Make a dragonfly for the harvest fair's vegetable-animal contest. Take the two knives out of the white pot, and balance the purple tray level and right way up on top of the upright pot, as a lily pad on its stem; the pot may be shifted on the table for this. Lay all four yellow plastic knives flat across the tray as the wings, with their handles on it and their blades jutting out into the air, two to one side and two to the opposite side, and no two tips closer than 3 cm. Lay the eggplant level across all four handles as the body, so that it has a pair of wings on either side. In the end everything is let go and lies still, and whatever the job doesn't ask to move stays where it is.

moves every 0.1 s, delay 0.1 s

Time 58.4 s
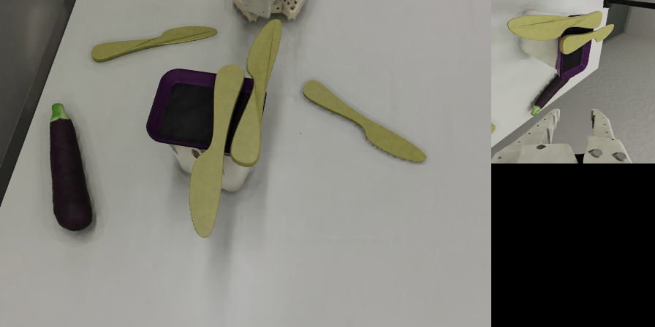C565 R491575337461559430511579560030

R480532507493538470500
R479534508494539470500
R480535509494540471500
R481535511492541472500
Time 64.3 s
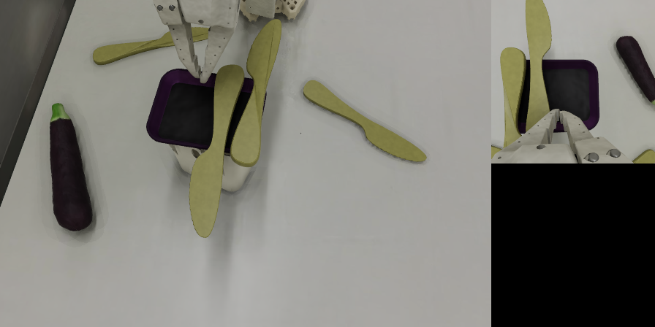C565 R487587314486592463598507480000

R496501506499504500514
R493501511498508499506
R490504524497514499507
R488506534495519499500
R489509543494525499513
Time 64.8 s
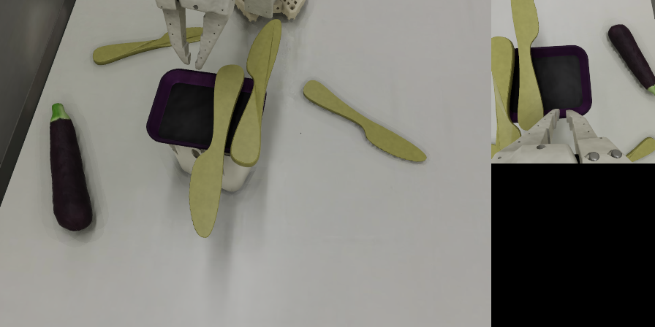C565 R485587320483591463595506470007

R491511549493528499511
R491516545494528499514
R491520538496528498509
R488527531498527497509
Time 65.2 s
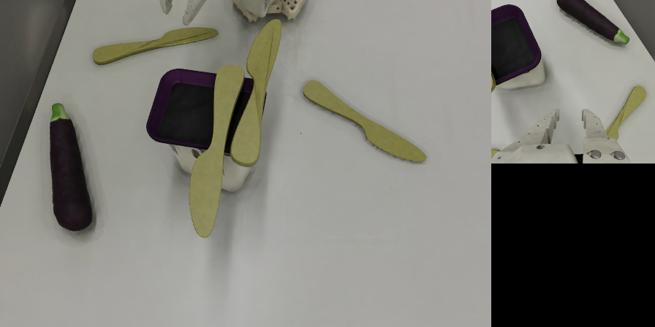C565 R481592339470589464578501437023

R485531526499525497505
R481537522501524496500
R477542520502524494500
R479540519503521493500
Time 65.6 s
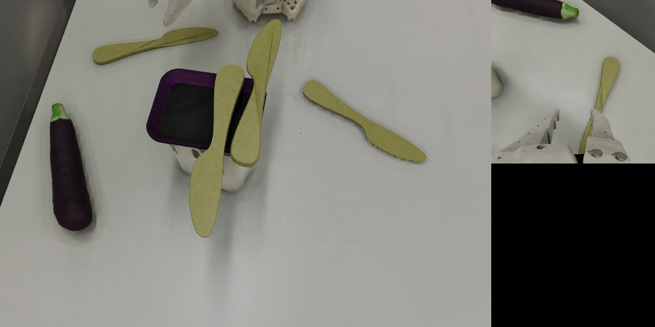C565 R474604348461588474552498415029

R483536518503518492500
R489525513502513494500
R495517510501509496500
R498509505500505498500
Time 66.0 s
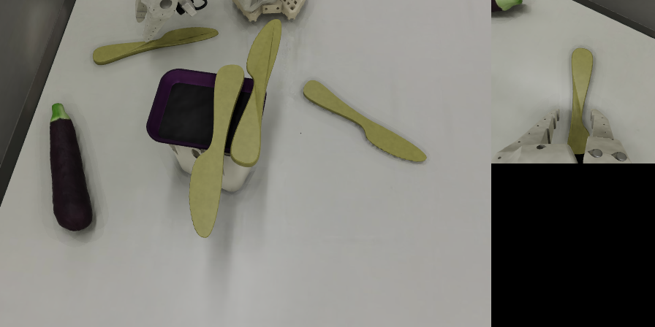C565 R466615354463591484534498406029

R501505503500503498500
R502503502
R501503502
R501503502
R502503502
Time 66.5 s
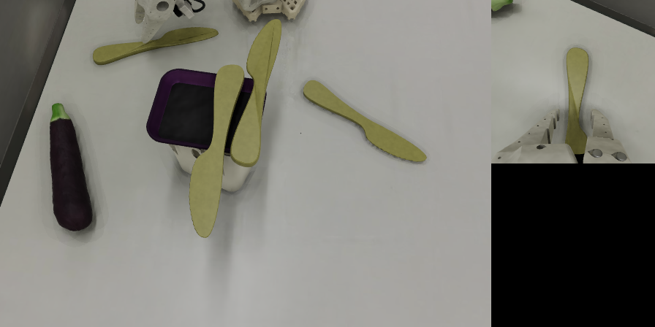C565 R466617355463592485532498405029

R502502502
hold
hold
hold
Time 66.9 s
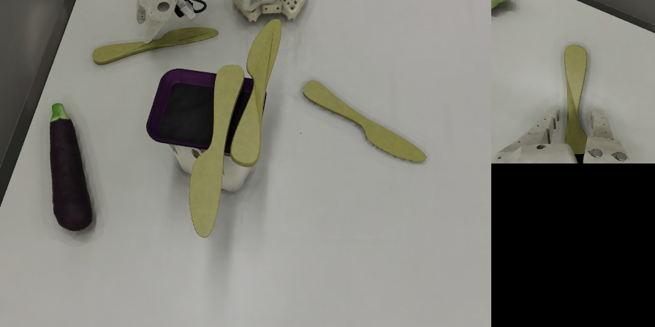C565 R466617355464592486531497405029

R500503500
R500505500
R500510500
R500513499501499498500
R500513500
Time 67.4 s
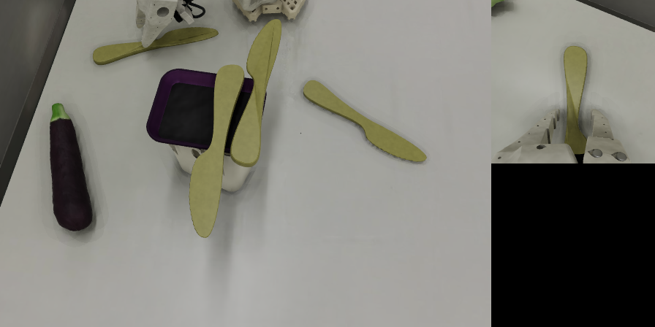C565 R465620355463592485531497405029

R499513501501500499500
R500508502500501499484
R500503503500501499484
R500501502500501500477
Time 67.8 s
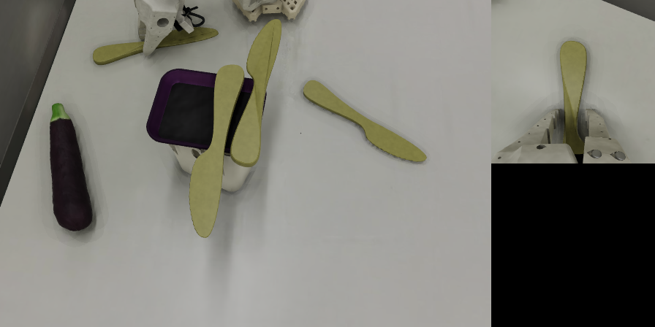C565 R465624355464592486529497404020

R501501500500500500484
R501501500500499499486
R501501500500499499486
R501501500500499499486
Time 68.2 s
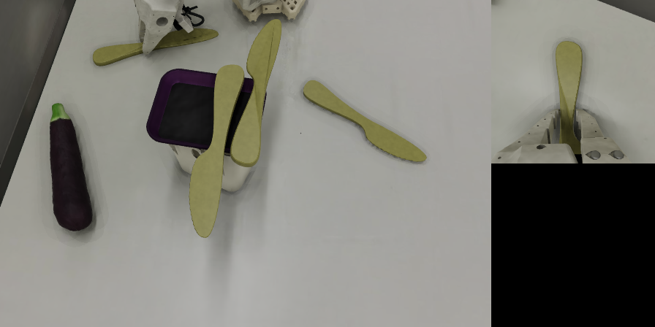C565 R465624355463592486529497404015

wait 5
R499498500
R498495500500500500490
R497490499
R497485500
R497478495499498503490
R497472491498496504490
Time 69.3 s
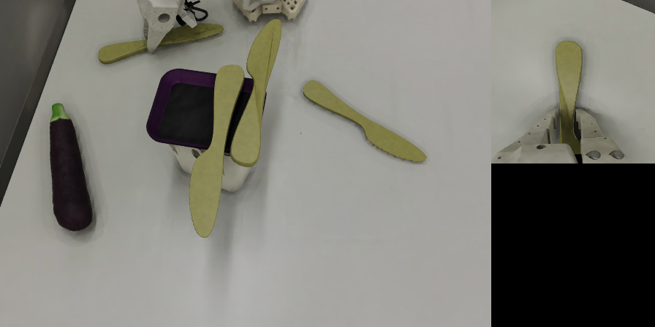C565 R467622356469595489528498404015

R497461482498490506490
R501454476498484507490
R505449471497481508490
R509448469496479507490
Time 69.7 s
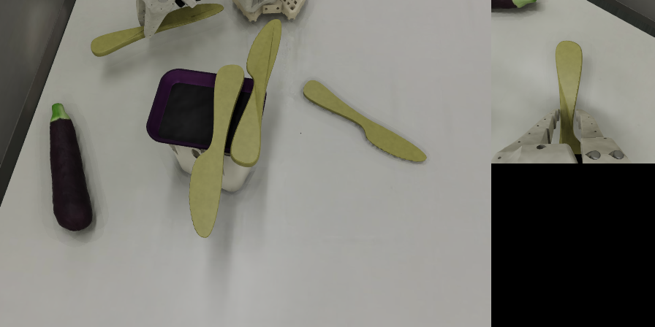C565 R468609350470594484542498409015

R511453467497477507490
R513460466498476505490
R515470464499474504490
R517476463500472504490
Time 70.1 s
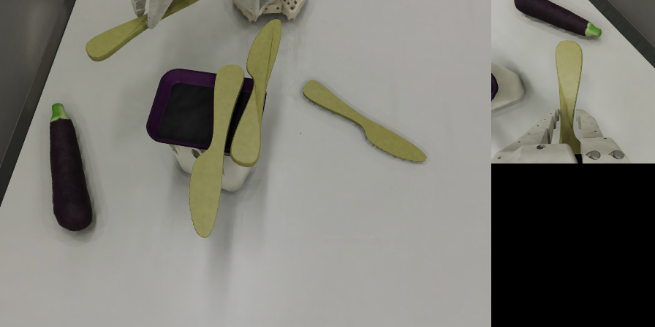C565 R473592336472592472569499428015

R520484462501471504490
R522490461501470504490
R522494467501474503490
R521495473500479503490
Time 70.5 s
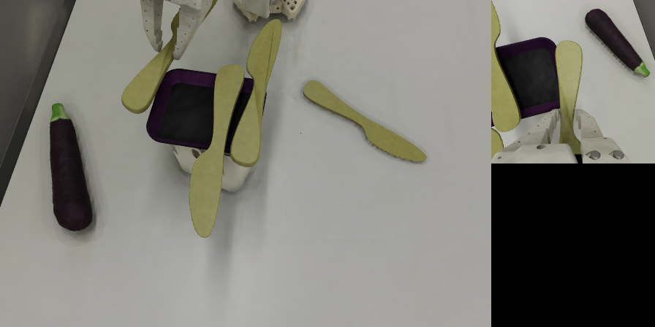C565 R481588321482593467592504462015

R515495482500485502490
R510495489499490502490
R505494494498495502490
R502493498497498501490
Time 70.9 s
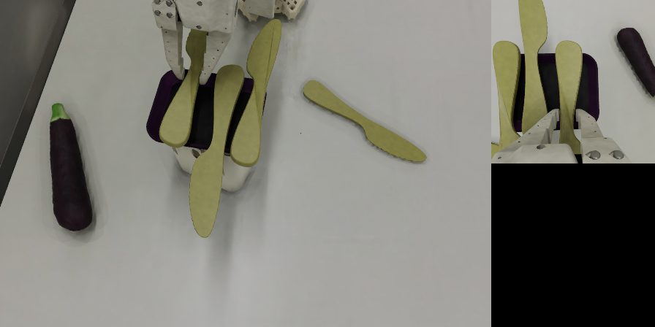C565 R487589314487593467598506480015

R500494499497499501490
R500493499497499501490
R500494499497499501490
R500494499497499501490
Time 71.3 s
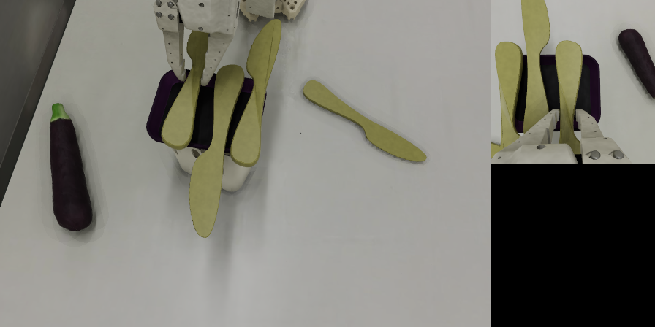C565 R487588314487593466598506480015

R501495499
R501497499
hold
hold
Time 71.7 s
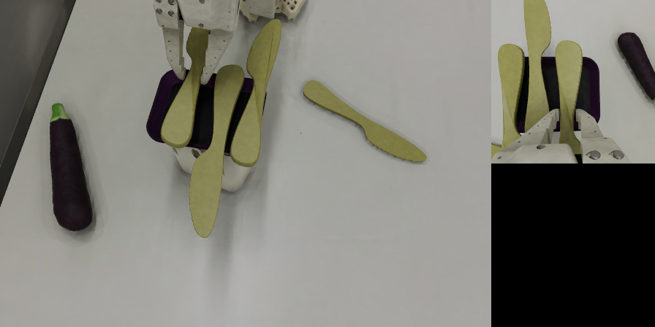C565 R487588314487593465598506481015

hold
R500500500
R499501500
R499505500
R500508500
R501509501501499500490
R502508501
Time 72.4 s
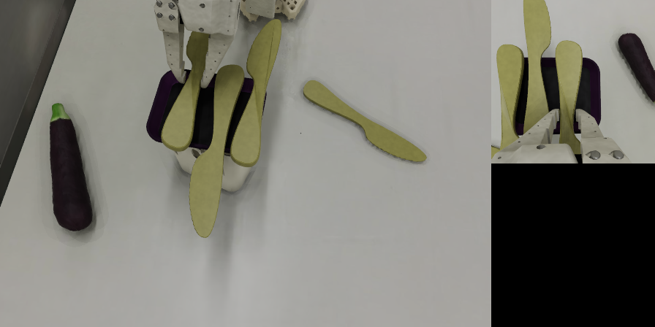C565 R487589314487593465598507481015

R502506501501499500514
R502504501501499500505
R501503500501500500505
R501503500
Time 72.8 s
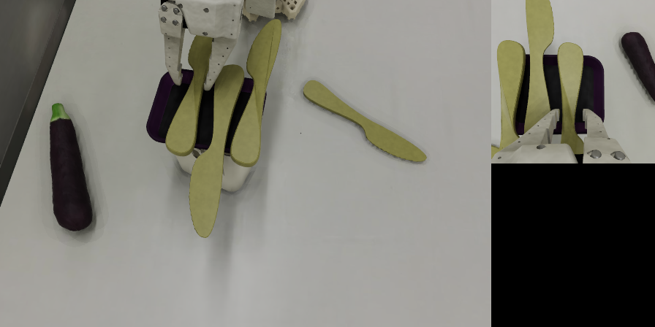C565 R488590314487593465598507482022

R500499501
R500494501500500500500
R509486501495496502500
R518478500491491503500
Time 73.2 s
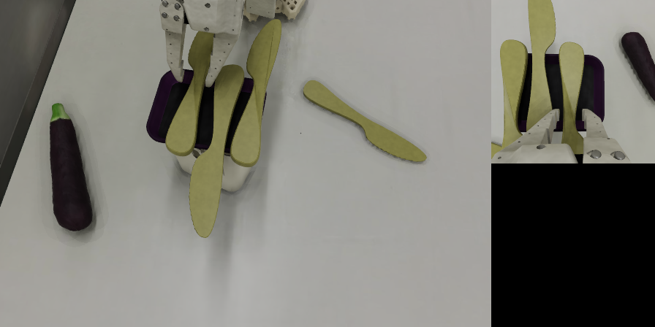C565 R489588314488593464598507484021

R535475503487481504500
R547474505483474505500
R550477511482472503507
R548482515484472502507
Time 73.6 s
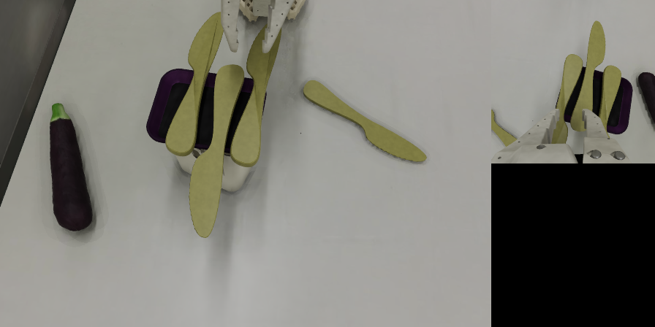C565 R504577315496582443599512511022

R541494516488475501506
R534505516492477501500
R527521514498480502500
R522533511501483503500
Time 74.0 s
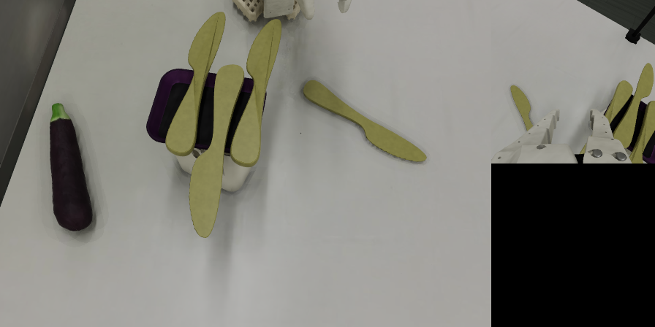C565 R521575321517571432589519542029

R517548509507486505500
R514556507510488507500
R512562507512489508500
R511563508512489508500
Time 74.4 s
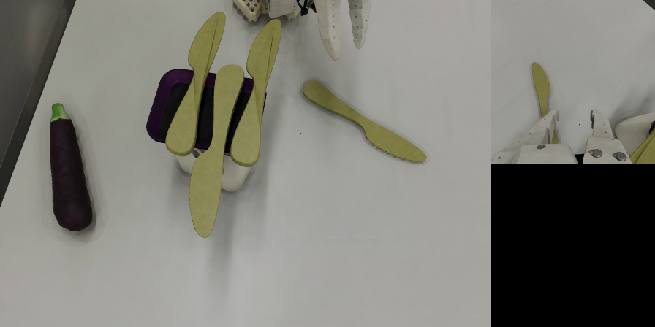C565 R528593324525578442577521561029

R509557508511490508500
R508552509511491508500
R505537508508494506500
R501525508506496504500
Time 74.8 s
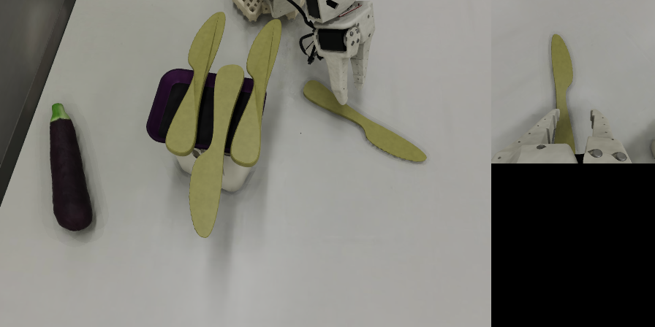C565 R533613325525585454566519573029

R499513505503498502500
R498507504503499502500
R498504503
R498504503
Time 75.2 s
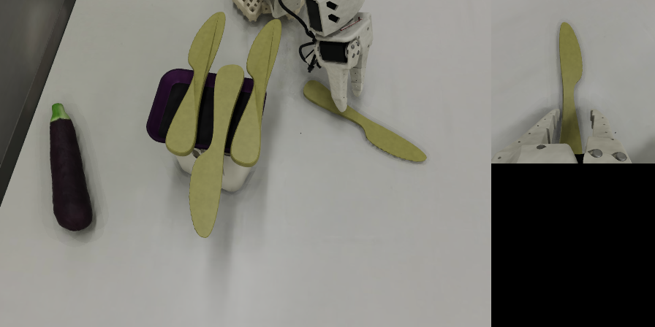C565 R534617326525587457564519575029

R498504503
R498504503
R498503502
R499502501
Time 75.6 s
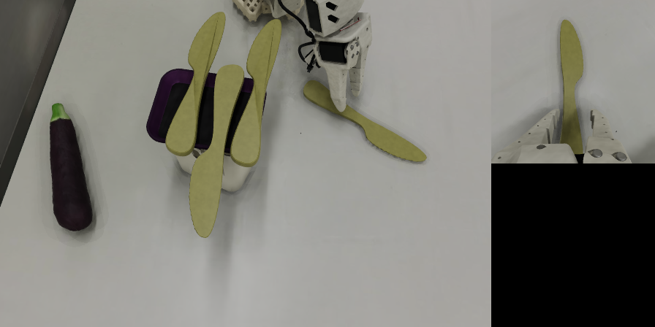C565 R533617326524587458563519575029

hold
hold
hold
hold
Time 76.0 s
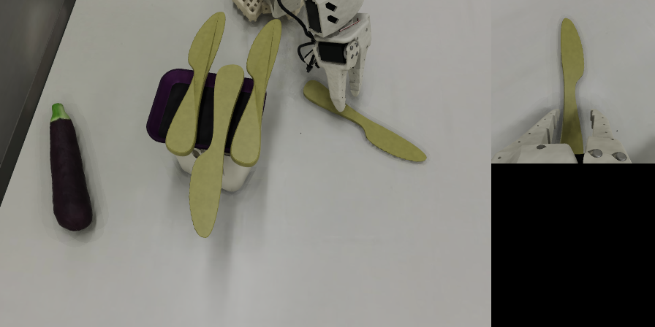C565 R533618327524588458563519575029

R500502500
R500504499
R501508498
R501512498
R500512497500502500500
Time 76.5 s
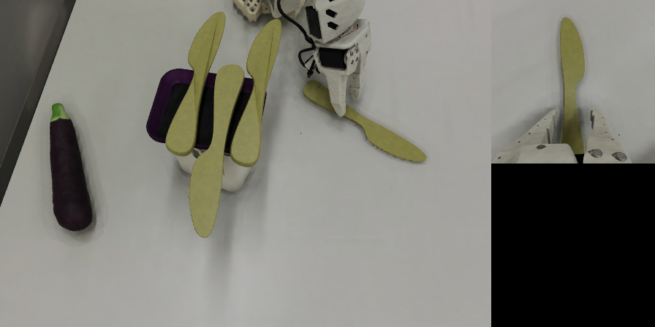C565 R534620326524587458563519575029

R499511495
R499506496500502500484
R499501497500502499484
R498502499501502500477
